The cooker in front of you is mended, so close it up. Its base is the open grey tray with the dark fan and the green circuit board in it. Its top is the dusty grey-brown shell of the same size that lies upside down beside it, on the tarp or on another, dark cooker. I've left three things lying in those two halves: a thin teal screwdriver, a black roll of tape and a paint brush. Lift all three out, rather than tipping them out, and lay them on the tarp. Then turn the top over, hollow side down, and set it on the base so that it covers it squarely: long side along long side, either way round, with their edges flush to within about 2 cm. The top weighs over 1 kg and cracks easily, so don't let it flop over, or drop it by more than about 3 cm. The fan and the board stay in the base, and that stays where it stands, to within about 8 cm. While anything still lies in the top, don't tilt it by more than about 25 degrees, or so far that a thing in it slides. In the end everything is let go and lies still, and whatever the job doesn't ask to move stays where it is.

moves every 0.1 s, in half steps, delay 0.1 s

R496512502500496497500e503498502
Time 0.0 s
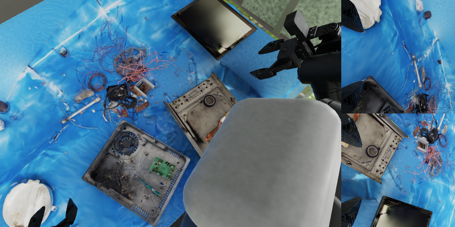C572 R572662358449582526544499590093e625642275 L389700235477560576596500529093e489655170

R484544506499484492500e508492510
R464588506496468485500e515486518
R448624498495458482500e520480527
R436646480494452484500e523476531
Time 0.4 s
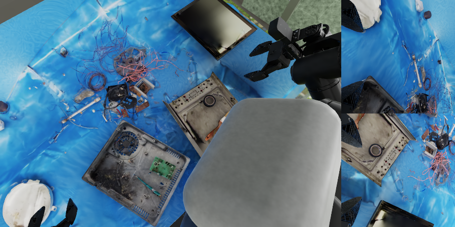C572 R566674360451585519529496596093e627640277 L389700235477560576596500529093e489655170

R434658458492452490500e523474531
R440652443491458499500e521472529
R457634433490470503500e520474524
R475606438492480501500e515480520
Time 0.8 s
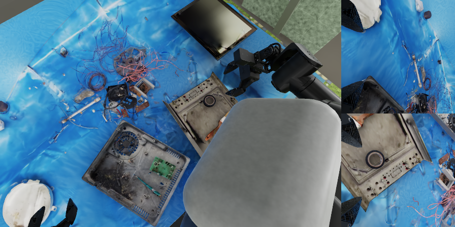C572 R552703353451587501498497600093e631635283 L389700235477560576596500529093e489655170

R489566456493488500500e508488513
R498528479e504494505
R501508496
hold
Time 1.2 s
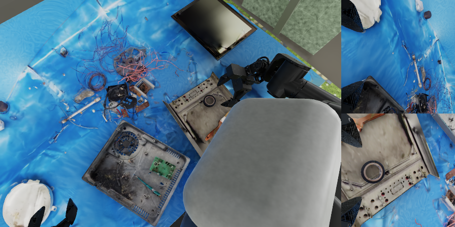C572 R550714346450587495491501600093e633633285 L389700235477560576596500529093e488655170

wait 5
L503498510500504500500e497500500
L513492541502514504500e489502505
L527484583504528508500e479504512
L547478618508542510500e467504519
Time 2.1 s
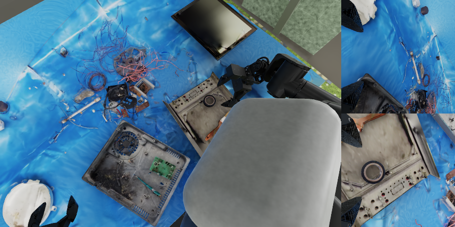C572 R550714346451587495490501600093e633633286 L391699240481559578597502522093e487655171

L568470643508554513500e457504523
L593468653507564515500e448502525
L618468652506574519500e442500530
L640476638503582520500e438496532
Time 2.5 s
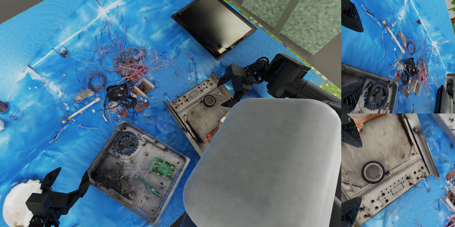C572 R550714346451587495490501600093e633633286 L407693269509554584598512482093e478656176

L658488613501586523500e437494534
L666500580499590526500e437490534
L665518543493590527500e437486531
L651534504490590528500e438482530
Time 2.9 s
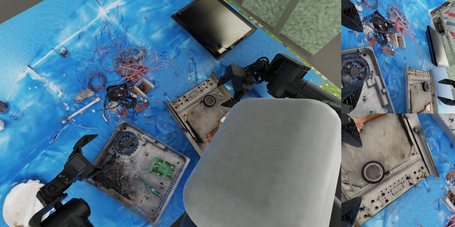C572 R550714346451587495490501600093e633633286 L439691289548559565565526429093e466654182

L635548468488590528500e439478528
L605560437484586530500e441476525
L577566415482582529500e446474521
L547566401479576527500e451474517
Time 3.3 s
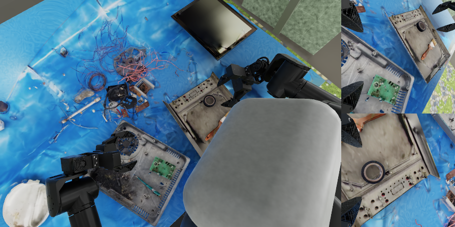C572 R550714346451587495490501600093e633633286 L464700281562575523504526404093e454650187

L520562395477568526500e456474513
L501552398481558523500e463476508
L486544405483550520500e471478504
L481534419485540514500e475482504
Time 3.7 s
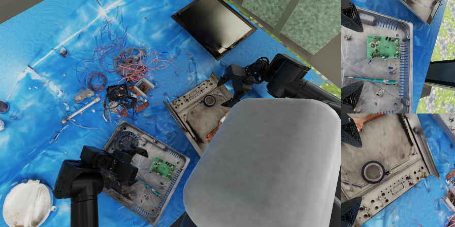C572 R550714346451587495490501600093e633633286 L468712260550585485456509411093e446645190

L481524440488528511500e482486505
L486514464493516507500e489492502
L493504485498506503500e494496501
L496502495
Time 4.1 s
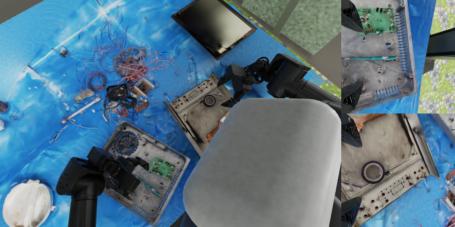C572 R550714346451587495490501600093e633633286 L465716249540587471441500419093e443643190

L498500499
hold
hold
R493510500500500500495 L502510497500500500460
R488520499500500500495 L509522494500500500460
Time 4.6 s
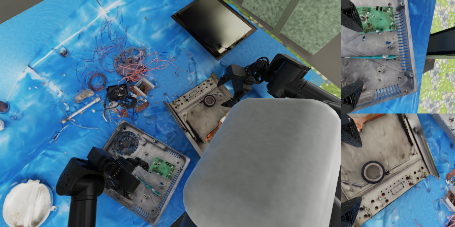C572 R550714346451587495490501600092e633633286 L465716249540587471441500419090e443642190

R484524499 L514528490498500499460
R484524499 L515526489498500499467e481484499
R488518499 L510518492500498500481e471476499
R488518499 L502518487499500502490
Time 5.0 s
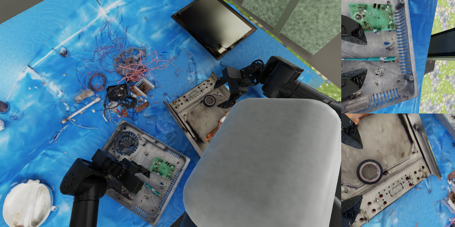C572 R547719346451587495490501600088e630635287 L468721248541587471442501419043e442642190

R486522500 L510522490
R484524499 L512526489
R484526499 L515526489e490492503
R488518499 L511518491e485488504
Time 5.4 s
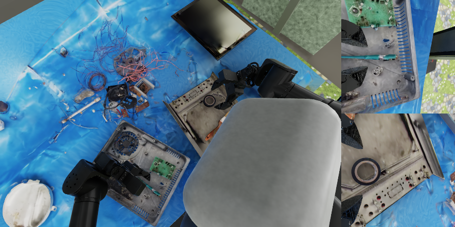C572 R544723346451587495490501600088e628637288 L469726246541587472442501419037e441641190

R490516498 L502516490
R488518499 L507520493
R492514497500500500460 L506514495498500499463
R496504499500500500460 L507504497498500499463
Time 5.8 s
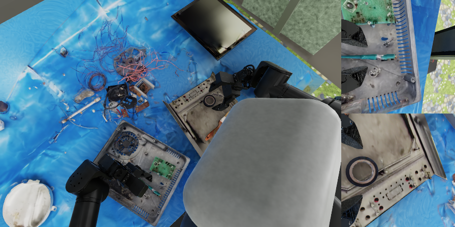C572 R542727346451587495490501600085e626639288 L471729245540587471442500419032e440640190

R500500500500500500460 L503500500500498500474
R500500500500500500460 L502500501500500500491
R500500500500500500460 L500500500500500500491
R500500500500500500460 L500500500500500500491
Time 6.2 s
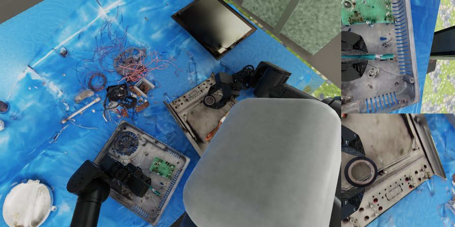C572 R542727346451587495490501600060e626639288 L471729245541587471442500418010e440640190

R500500500500500500460
R500480500 L500480500
R500460500 L500460500
R499420502 L499422502e467464477
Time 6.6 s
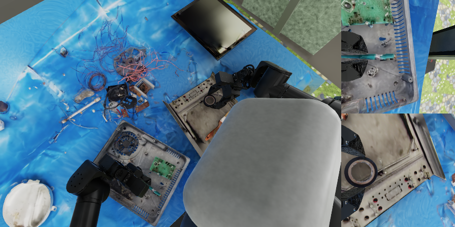C572 R542725346451587494490501600060e627638288 L471727245541587471442500419010e439639189

R500394500 L500396500e456450472
R498426503 L494432501
R500476503 L498480499
R504500498
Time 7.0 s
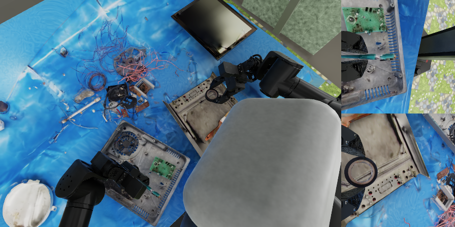C572 R542710346450587495490500600060e630635289 L471712245541587471442500418010e434633185

hold
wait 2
R507500517503504500490e497504498
R528502564506514499490e488512496
R559504622510526500490e474526499
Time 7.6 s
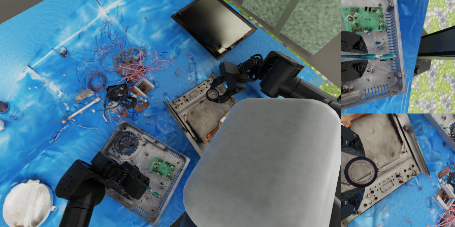C572 R543710349451587497492500600060e629636289 L471712245541587471442500418010e434633185

R589504658513536499490e463534501
R613510655510544500490e453538501
R623520631503546502490e447540502
R621534592495544504490e445538505
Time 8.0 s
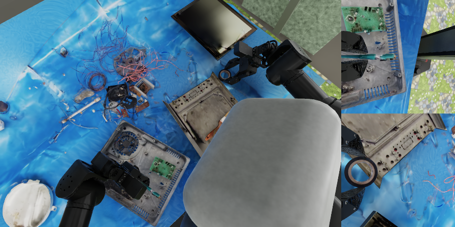C572 R563713377453587514517493598060e622642288 L471712245541587471442500418010e434633185

R601542554491538506490e447532506
R570540525490528508490e458524505
R538528509494518505490e473514503
R511510505498508503490e489506502
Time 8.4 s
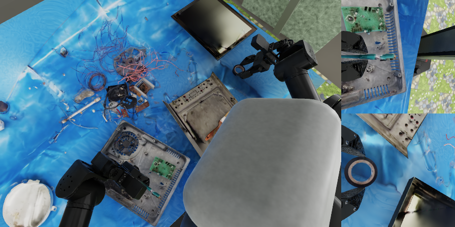C572 R582721386455587520540500592060e613648289 L471712245541587471442500418010e434633185

hold
R498498503
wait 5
L500500503498496499491e497498500
L498498510496488495491e491490506
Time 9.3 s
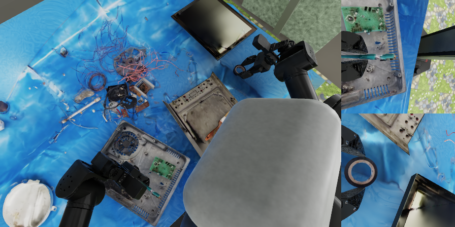C572 R582721387454587520542501591060e612648289 L471712245541586471442500418010e433632185

L491498523495474489491e482480512
L476498534492458487491e474470513
L453500545486446488491e469460517
L425504558486436492491e466454517
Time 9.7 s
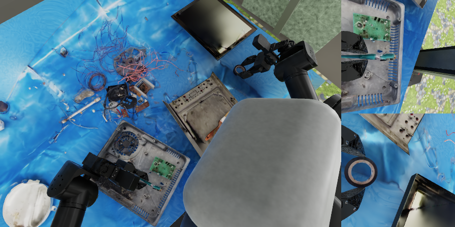C572 R582721387454587520542501591060e612648289 L470711251555581478463500407010e430628187

L390508567487426498491e465448515
L354508566489418502491e467442509
L317508559490412510491e469440503
L291506544491412516491e474442499
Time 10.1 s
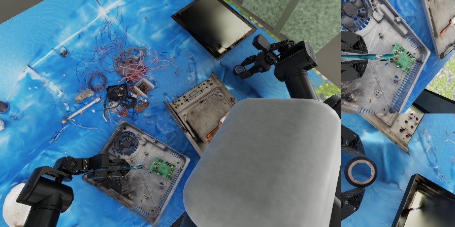C572 R582721387454587520542501591060e612648289 L447712265563578507519493402010e423618190

L280498524495418518491e478446497
L285492503496426519491e482452495
L311486487496436519491e489460492
L353486480497452515491e491470491
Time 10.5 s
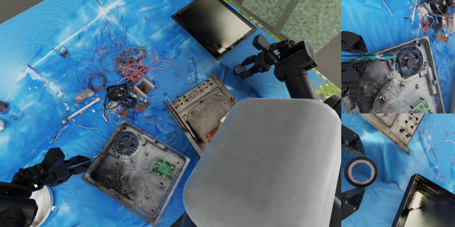C572 R582721387454587520542501591060e612648289 L405711270541584535570496428010e419608189

L411488484499472509491e495482497
L461496492499488504491e498492499
L491498499
hold
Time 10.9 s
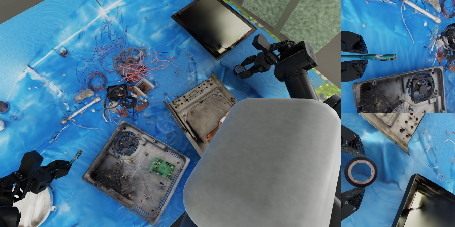C572 R582721387454587520542501591060e612648289 L389710268529587541581499442010e418604188

hold
L496498502
hold
hold
R500506500 L499512502
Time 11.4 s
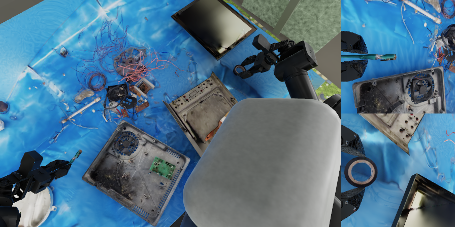C572 R582721387454587520542501591060e612648289 L389710268529587541582500442010e418605188

R500510500 L500524500
R500512500 L504532498
R498514499 L502534497
R498514499 L501532498
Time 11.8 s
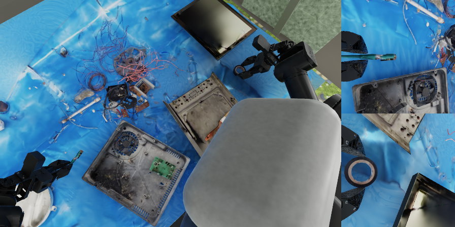C572 R583723387454587520542500591060e612648290 L389714268529587541582500442010e419607190

R498514499 L503532500
R498512499 L503524500
R498512499 L503524500
R498512499 L500528500
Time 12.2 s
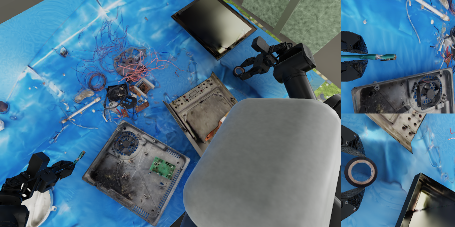C572 R583725387454587520542501591060e611648290 L389719268529587541582500442010e420611194

R497514498 L502532501
R497514498 L502532501
R497514498 L503530500
R498514499 L503530500
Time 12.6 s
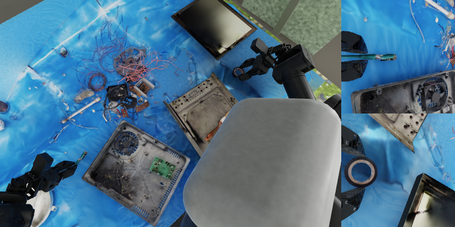C572 R583727387454587520542501591060e611649290 L389725268529587541582500442010e422615198

R498512499 L503522500
R498516499 L502520501
R497520500 L500520500
R498514499500500500526 L503516500500500500527
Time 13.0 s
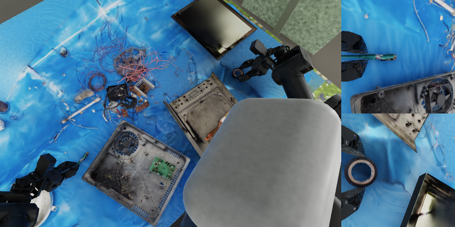C572 R583730387454587520542501591060e610649291 L389729268529587541582500442010e424619201

R498506499500500500526 L503506500500500500527
R498502499500500500523 L502500501500500500522
R498502499500500500511 L502500501500502500509
hold
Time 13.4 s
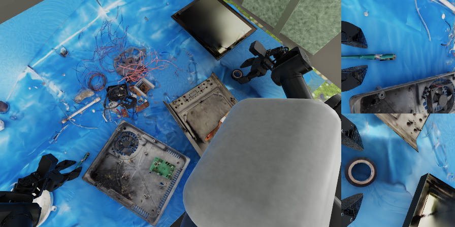C572 R583731387454587520542501591083e610649291 L389731268529587541582500442034e425621203

hold
hold
hold
R500478500 L502478501
R500456500 L502456501
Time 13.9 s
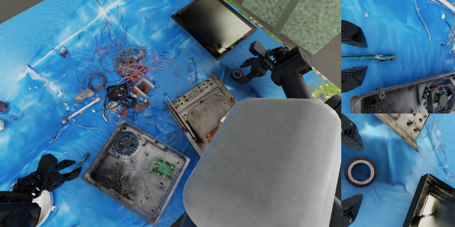C572 R582731387454587520542501591085e610649291 L389730268529587540581500442036e424619202

R503428502 L494426501
R504414501 L497410500
R491412467502482497475 L534410514492490490495
R479420432502466497475 L572418523484482481495
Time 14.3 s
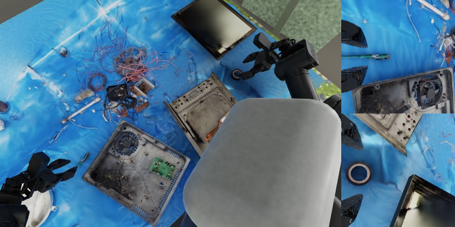C572 R581717385453586519540501592083e613648288 L390717267529587539583497444035e419609193

R476428412501462498480 L596420533482482477500
R476428412500464500492 L592418533482482477500
R476428412501464498500 L589418533482482477500
R476428412501462498500 L588418535482480480500
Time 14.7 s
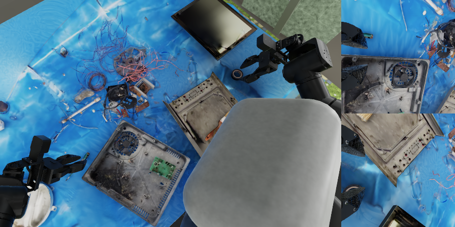C572 R575701368450586506514501599061e621645280 L408702272539587531588476459032e417599189

R488458448501478498500e539472483 L552450524491490489500
R502488487501494498500e524480497 L515480513
R507500497
hold
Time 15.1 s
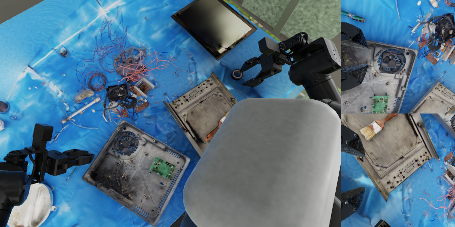C572 R572694360450587500501500600061e627641277 L417693276543586529588467466031e416596191

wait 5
R495506497501494498500e505496503
R478520482505476493500e519482511
R457540457510454490500e536464522
R445560422507438490500e546448532
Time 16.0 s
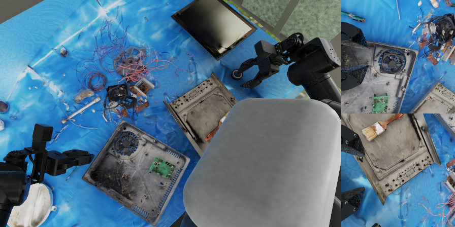C572 R569696357453588497489497599061e629638279 L417693276543586529588467466031e416596191

R445572383500430493500e546440539
R459574354492430497500e541438543
R475566341487438501500e533442540
R495550357486452502500e523452533
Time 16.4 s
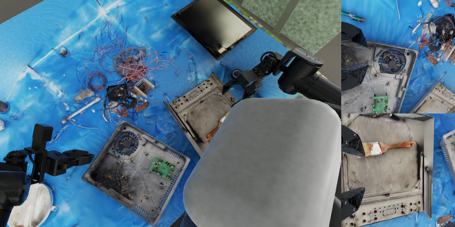C572 R558709334461589477444496582061e638627286 L417693276543586529588467466031e416596191

R505530403489472502500e512470521
R505514457493490500500e506488509
R502504490
hold
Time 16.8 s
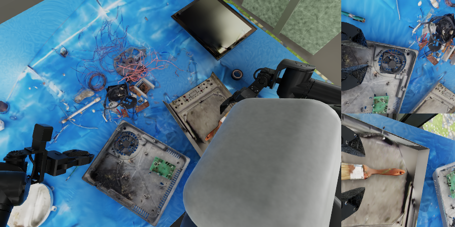C572 R558714318465587465430501571061e640621290 L417693276543586529588467466031e416596191

hold
hold
R494510498
R490520493
R488526489
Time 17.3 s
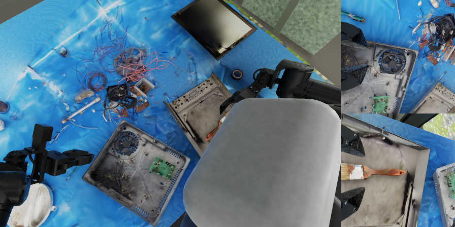C572 R558715317465587465430501571061e640621290 L417693276543586529588467466031e416596191

R486526488
R490518493
R490518493
R489522492
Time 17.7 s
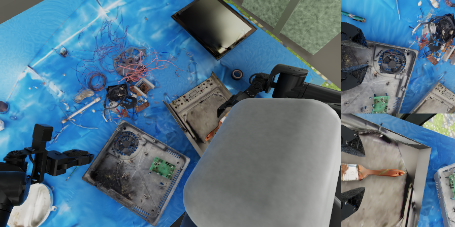C572 R556719315465587464430501571061e638624291 L417693276543586529588467466031e416596191

R486526488
R487526491
R490518493
R492516494
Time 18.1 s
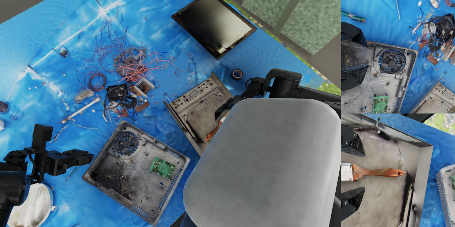C572 R554724313465587464430501571061e637627290 L417693276543586529588467466031e416596191

R490520493
R493514495500500500460
R496504499500500500460
R499500502502500501460
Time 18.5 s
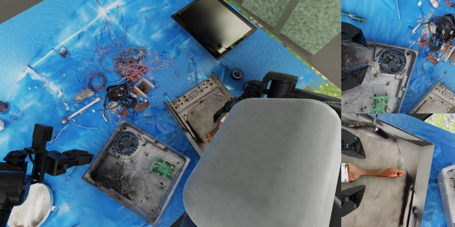C572 R552727312465587464430501571043e635628290 L417693276543586529588467466031e416596191

R500500500502500501466
R500500500500500500471
R500500500500500500471
R497500500500500500471
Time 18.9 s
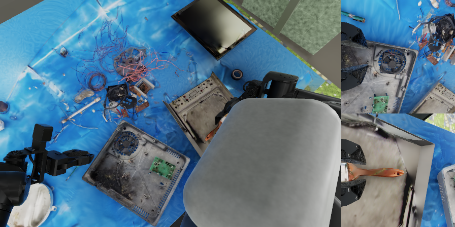C572 R552727312465587465430501571029e636628290 L417693276543586529588467466031e416596191

R500480500
R500460500
R500422500
R500394500
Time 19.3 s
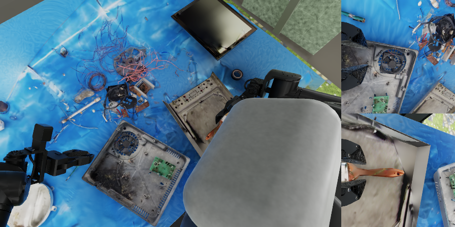C572 R552721312465587464430501571029e637626290 L417693276543586529588467466031e416596191

R499430502
R500478503
hold
hold
